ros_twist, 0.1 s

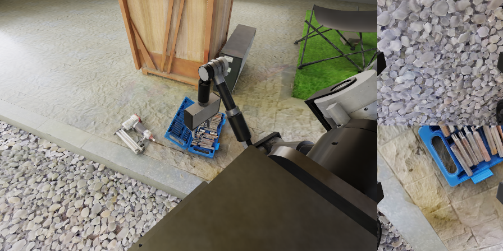R 455 -424 200, 0 -1 -100, -2 -100 1, 82. L 531 415 212, -1 0 -100, -1 -100 0, 82. Base. Head -42 50. Camera 126 -53 822, 48 -43 -77, -67 -74 0

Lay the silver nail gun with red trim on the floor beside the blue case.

right_twist: {linear: {x: 0.000, y: 0.000, z: 0.000}, angular: {x: 0.00, y: 0.00, z: 0.00}}
right_gripper: {position: 0.082}
left_twist: {linear: {x: 0.000, y: 0.000, z: 0.000}, angular: {x: 0.00, y: 0.00, z: 0.00}}
left_gripper: {position: 0.082}
cmd_vel: {linear: {x: 0.049, y: 0.010}, angular: {z: 0.04}}
head: {pan: 0.00, tilt: 0.00}
